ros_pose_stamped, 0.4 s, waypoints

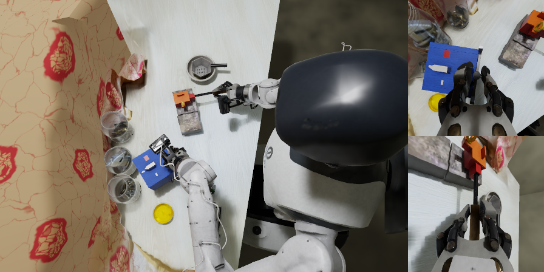R 325 -322 93, 87 -5 -48, 32 -68 66, 23. L 451 -15 152, 57 -41 -71, -58 -82 0, 18. Camera 269 191 1206, 6 -27 -96, -98 -20 0
right_pose: {position: {x: 0.3246, y: -0.3221, z: 0.0928}, orientation: {x: 0.795, y: 0.332, z: 0.458, w: 0.222}}
right_gripper: {position: 0.0226}
left_pose: {position: {x: 0.4507, y: -0.0145, z: 0.1519}, orientation: {x: 0.881, y: -0.281, z: 0.363, w: 0.116}}
left_gripper: {position: 0.0181}

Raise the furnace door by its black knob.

right_pose: {position: {x: 0.3249, y: -0.3219, z: 0.0820}, orientation: {x: 0.780, y: 0.346, z: 0.472, w: 0.222}}
right_gripper: {position: 0.0000}
left_pose: {position: {x: 0.4507, y: -0.0145, z: 0.1519}, orientation: {x: 0.881, y: -0.281, z: 0.364, w: 0.116}}
left_gripper: {position: 0.0000}
